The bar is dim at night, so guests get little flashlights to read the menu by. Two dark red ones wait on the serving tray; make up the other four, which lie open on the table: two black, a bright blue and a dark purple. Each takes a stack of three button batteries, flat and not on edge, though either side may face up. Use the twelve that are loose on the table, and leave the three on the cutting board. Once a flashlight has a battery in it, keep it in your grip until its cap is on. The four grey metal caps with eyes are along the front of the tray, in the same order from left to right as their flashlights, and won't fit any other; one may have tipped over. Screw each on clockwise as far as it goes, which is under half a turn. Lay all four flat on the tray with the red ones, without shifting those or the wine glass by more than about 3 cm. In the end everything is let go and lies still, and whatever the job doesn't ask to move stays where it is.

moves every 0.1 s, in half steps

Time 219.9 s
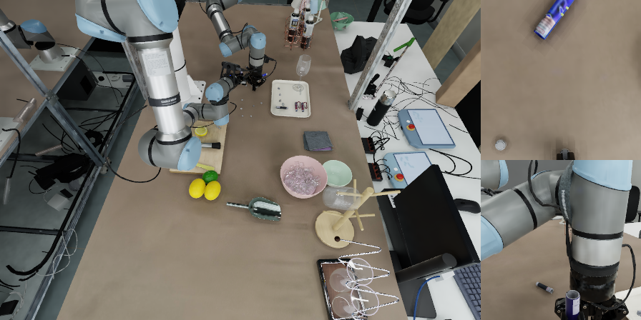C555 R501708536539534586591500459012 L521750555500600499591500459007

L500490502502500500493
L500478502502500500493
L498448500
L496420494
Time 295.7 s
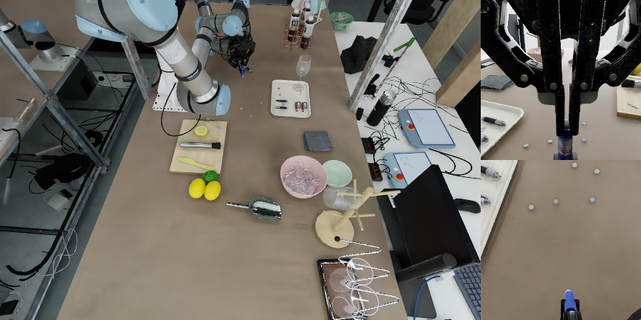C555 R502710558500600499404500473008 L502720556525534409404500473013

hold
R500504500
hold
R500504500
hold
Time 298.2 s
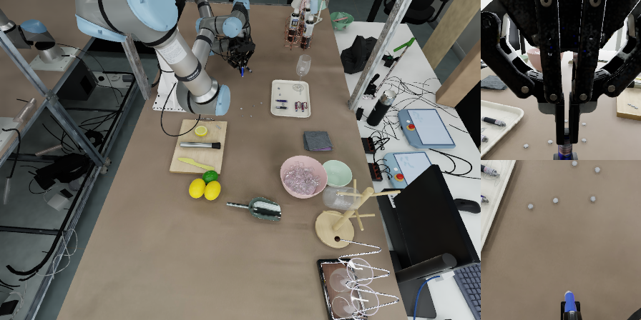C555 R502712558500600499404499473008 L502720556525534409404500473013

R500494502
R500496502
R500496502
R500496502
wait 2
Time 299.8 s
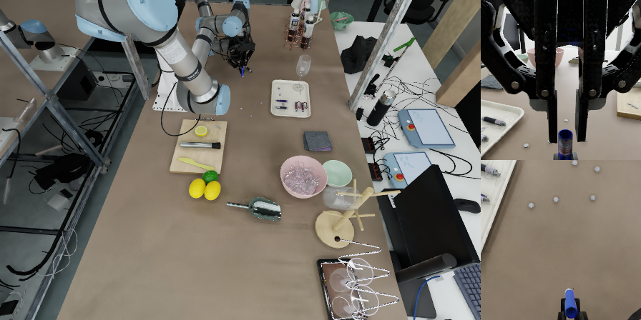C555 R502711559500600499404500473018 L502720556525534409404500473013

R512462475
R523442450
R523450452
R517464459
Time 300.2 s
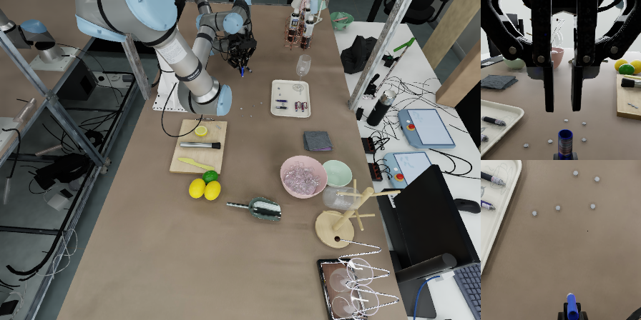C555 R504706555500600500404500473018 L502720556525534409404500473013

R510480473
R505490486
R503496492
R502498496
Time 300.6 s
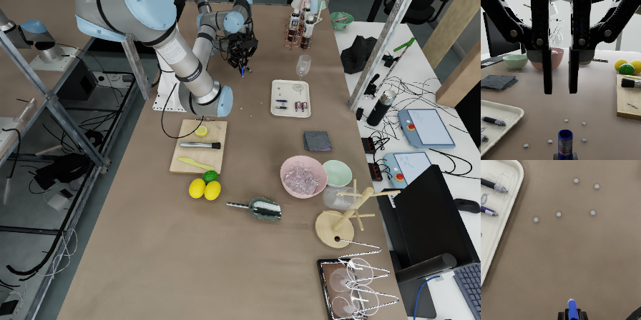C555 R505704553500600500404500473018 L502720556525534409404500473013

hold
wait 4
R509524487
R533580452
R559650398
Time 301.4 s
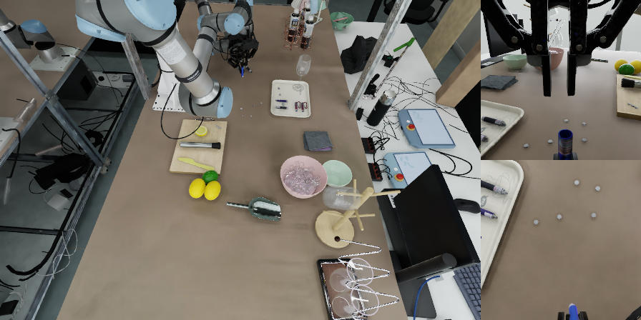C555 R506705551500600499404500473018 L502720556525534409404500473013

R582708344
R569680361
R568682341
R553648360
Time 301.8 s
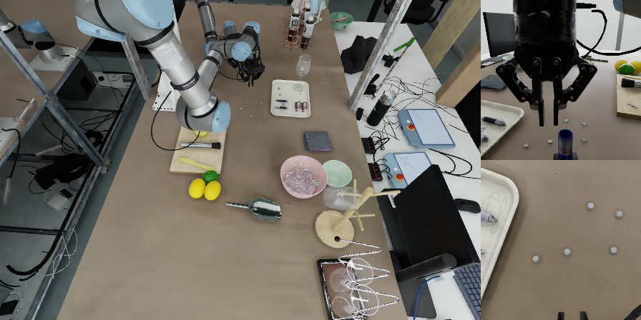C555 R515729534500600499404500473018 L502720556525534409404500473013

R537606395
R523568430
R513536461
R507518482
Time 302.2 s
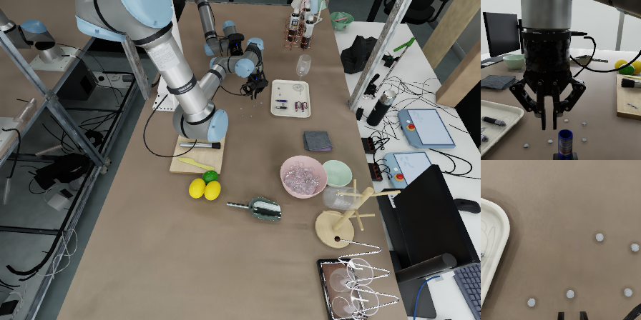C555 R518739524500600499404500473018 L502720556525534409404500473013

R504508494
hold
R498496506
R497494508
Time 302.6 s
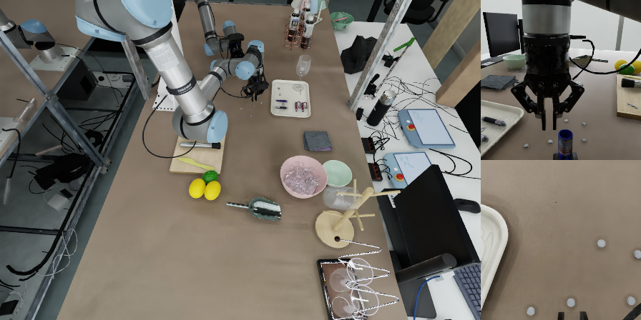C555 R519741522500600499404500473018 L502720556525534409404500473013

R497492508
R497492508
R496494506
R496496506
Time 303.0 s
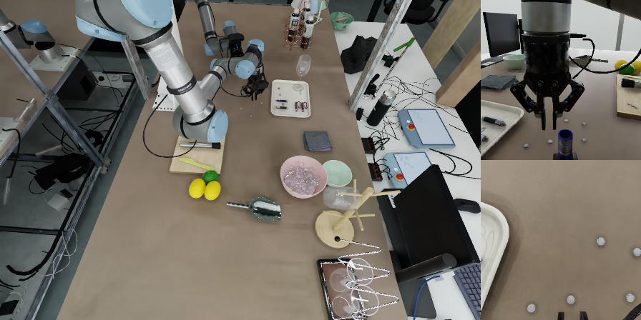C555 R519740523500600499404499473018 L502720556525534409404500473013

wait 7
R502502496
R502502496
R502502496
hold
hold
hold
hold
hold
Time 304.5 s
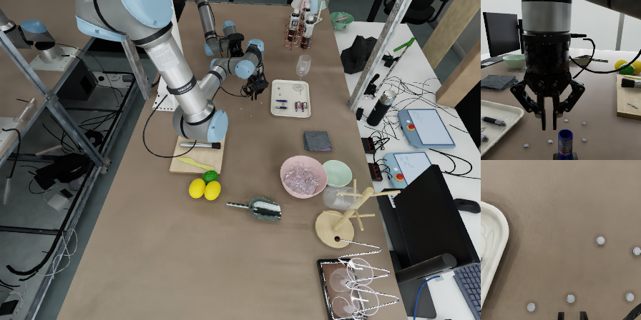C555 R519740523500600499404500473018 L502720556525534409404500473013

hold
R498512502
R498524502
R498522502
R496530502
R496536502
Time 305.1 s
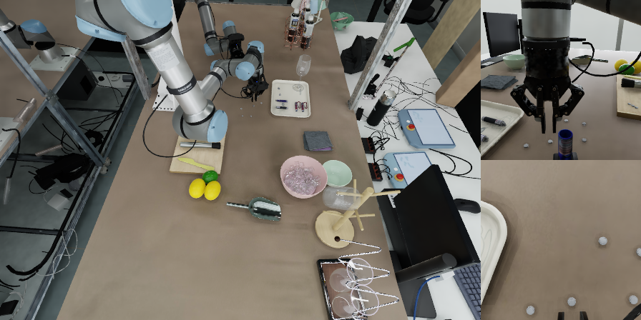C555 R519743523500600499404500473018 L502720556525534409404500473013

R496542500
R496542500
R496540500
R496534502
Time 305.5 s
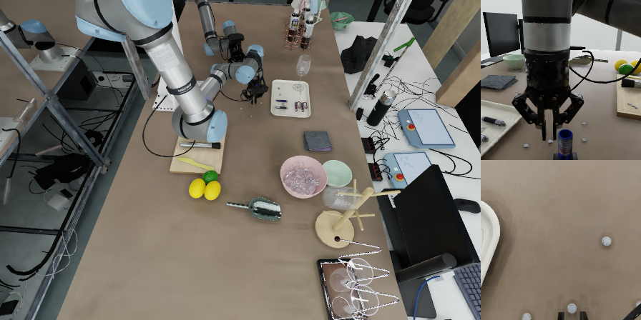C555 R519747522500600499404500473018 L502720556525534409404500473013

R496528502
R496520502
R496514502
R496510502
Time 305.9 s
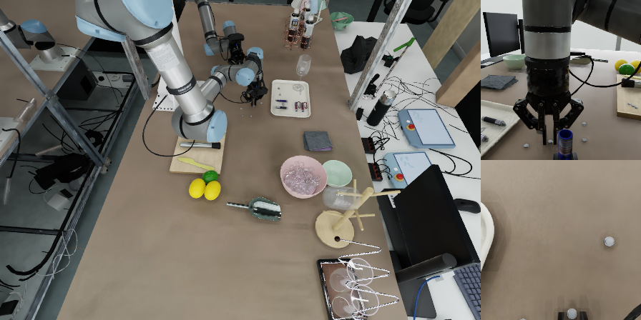C555 R519750522500600499404500473018 L502720556525534409404500473013

R498508502
R498506502
R498504502
R496502502
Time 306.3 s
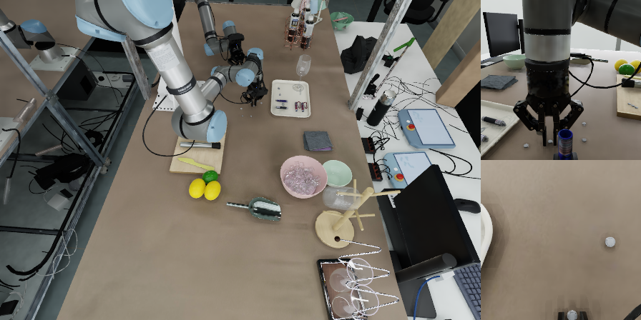C555 R519751522500600499404500473018 L502720556525534409404500473013

R496500504
R496500502500500500482
R498500502500500500482
R498500502500500500482
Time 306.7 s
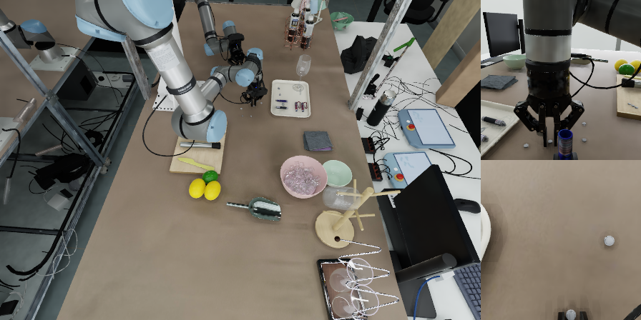C555 R518751523500600499404499473013 L502720556525534409404500473013

hold
R500498502500500500493
R502498500500500500493
R500486502500500500493
R500476502
R497444510
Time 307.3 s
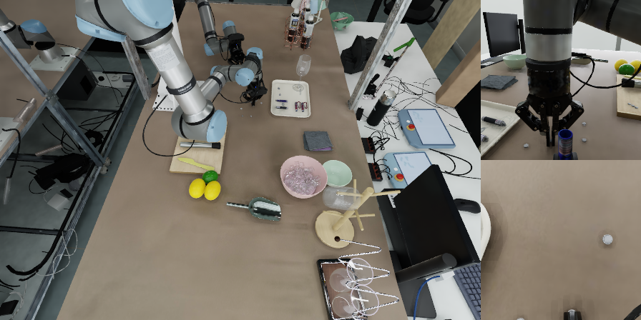C555 R518750523500600499404499473008 L502720556525534409404500473013

R493418518
R486388537
R478366556
R467356578
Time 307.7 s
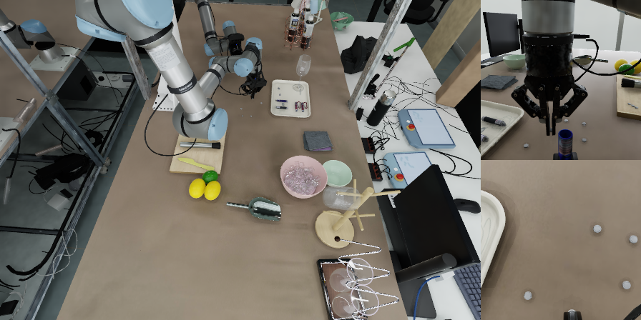C555 R516738527500600499404499473008 L502720556525534409404500473013

R458352595
R463388579
R460392587
R456396595
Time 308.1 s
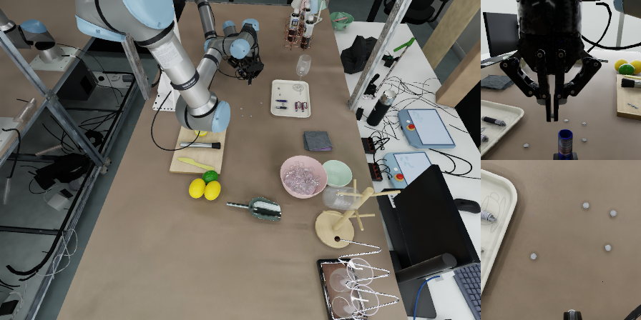C555 R512723537500600499404499473008 L502720556525534409404500473013

R449392610
R442386624
R446398616
R451410604
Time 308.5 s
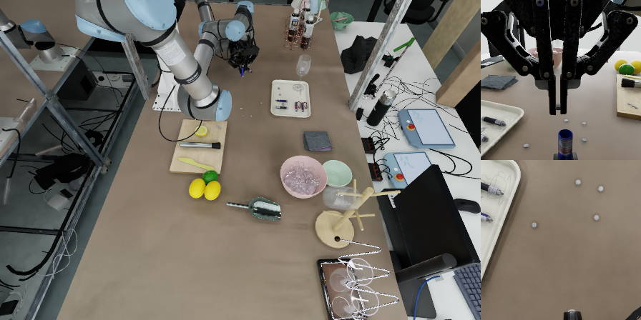C555 R506711550500600499404499473008 L502720556525534409404500473013

R465438573
R479462545
R488480525
R495492512
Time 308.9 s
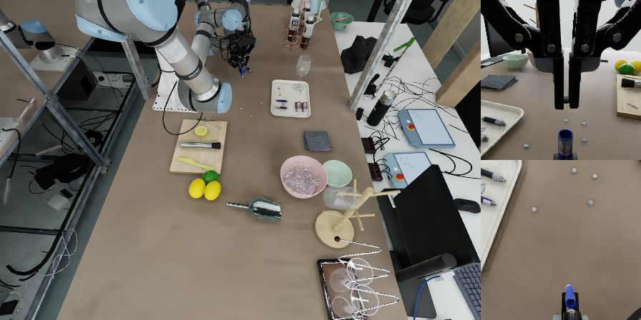C555 R502704558500600499404500473008 L502720556525534409404500473013

R498496506
hold
hold
hold
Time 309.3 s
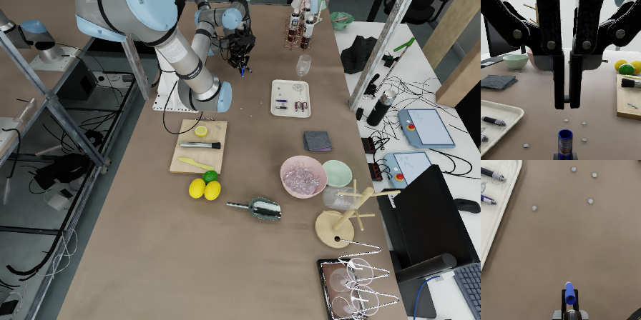C555 R502703559500600499404499473008 L502720556525534409404500473013

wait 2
R500518498
R500546498
R500560498
R500556498
R500540498
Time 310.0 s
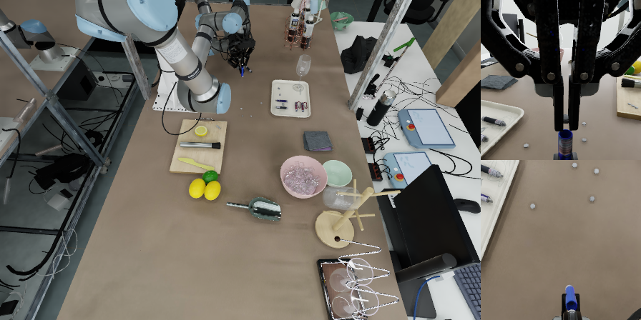C555 R502708559500600499404500473008 L502720556525534409404500473013

R500524498
R500514498
R500508498
R500506498
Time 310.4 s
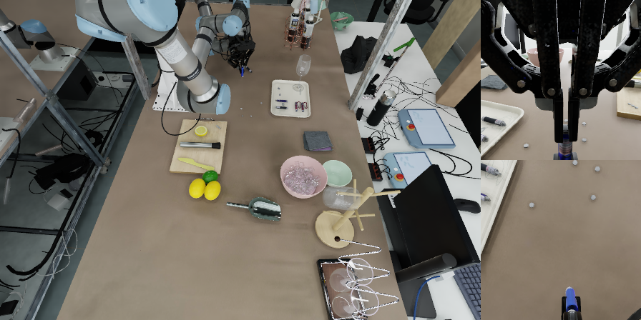C555 R502711559500600499404500473008 L502720556525534409404500473013

R500504498
hold
hold
hold
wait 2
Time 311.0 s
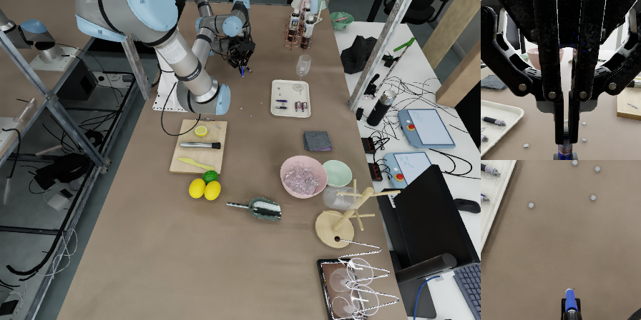C555 R502711559500600499404499473008 L502720556525534409404500473013

R500498500500500500514
R500498500500500500511
R500498500500500500511
R500498500500500500511
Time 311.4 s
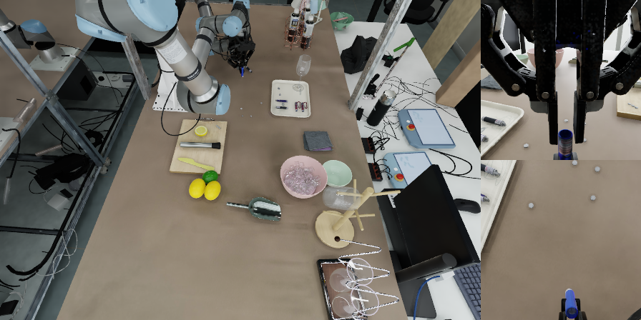C555 R502711559500600499404499473018 L502720556525534409404500473013

R500484500
R500470500
R524446474
R551424451
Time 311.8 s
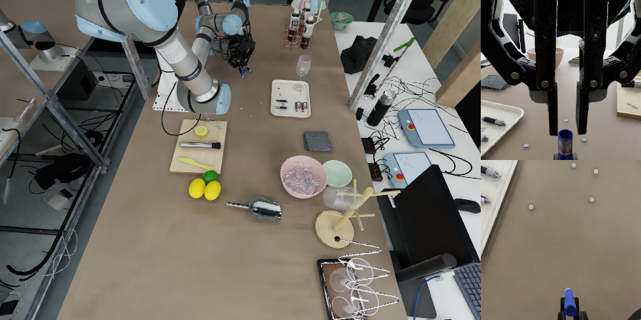C555 R502709558500600499404499473018 L502720556525534409404500473013

R549434451
R540450461
R524472474
R513486485
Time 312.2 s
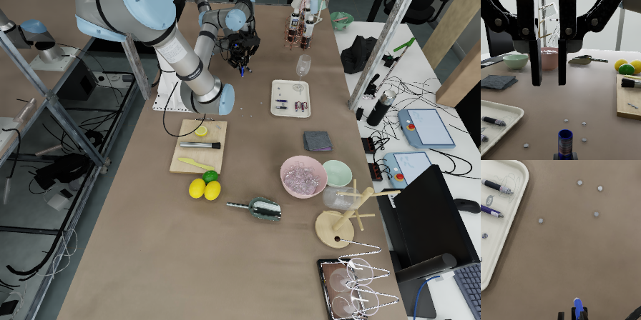C555 R507702553500600499404499473018 L502720556525534409404500473013

R507494491
R506496496
R504498498
hold
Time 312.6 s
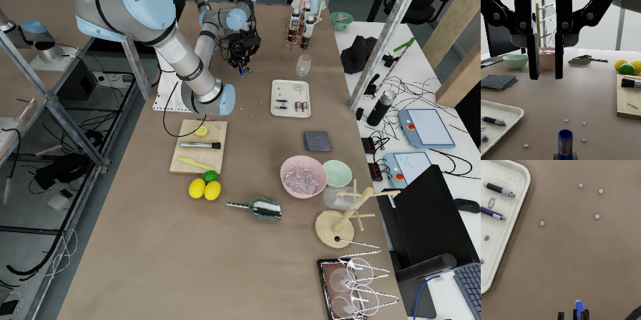C555 R508701552500600499404499473018 L502720556525534409404500473013

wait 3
R510520495
R537570480
R571636449
R604702411
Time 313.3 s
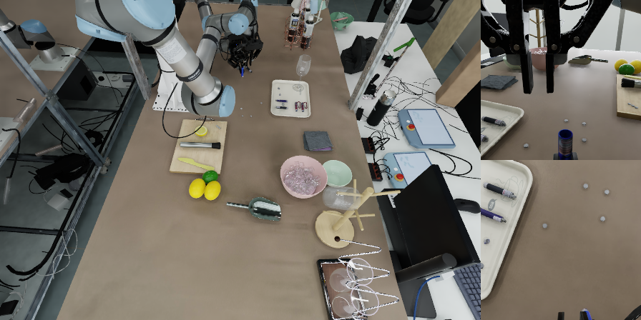C555 R512708550500600499404500473018 L502720556525534409404500473013

R591676420
R599698391
R594692377
R580668384
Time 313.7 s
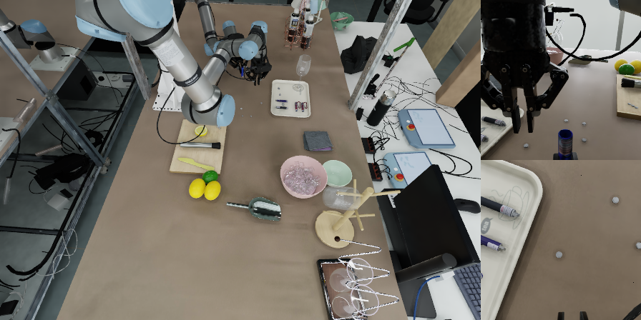C555 R523728540500600499404500473018 L502720556525534409404500473013

R558622410
R536576439
R518542467
R509520483
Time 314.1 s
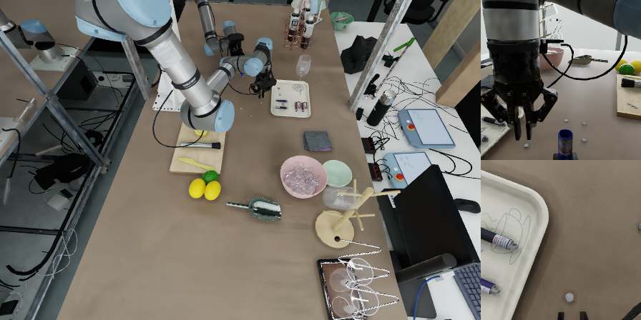C555 R529743530500600499404500473018 L502720556525534409404500473013

R503510492
R502504496
hold
hold
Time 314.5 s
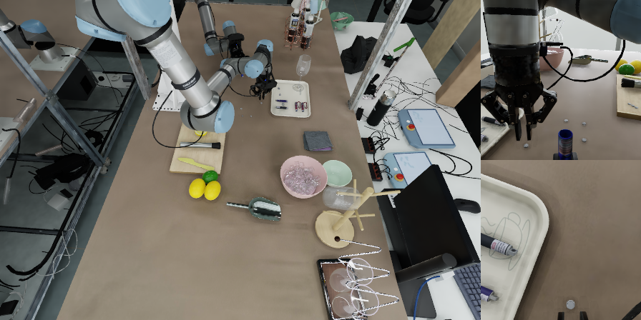C555 R530744528500600499404499473018 L502720556525534409404500473013

R498498502
R498498502
R498498502
R498498502
R498498504
R498498504
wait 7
R502512498
R504524496
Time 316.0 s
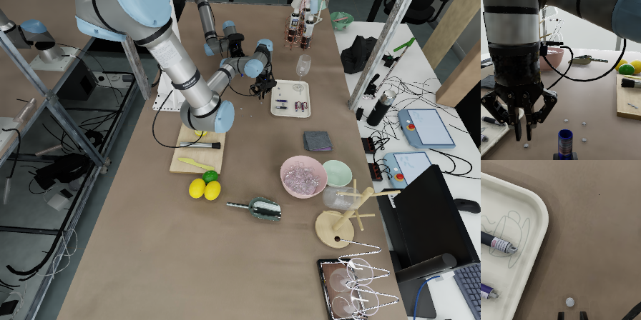C555 R530744529500600499404499473018 L502720556525534409404500473013

R504524496
R502530496
R502532498
R500530498
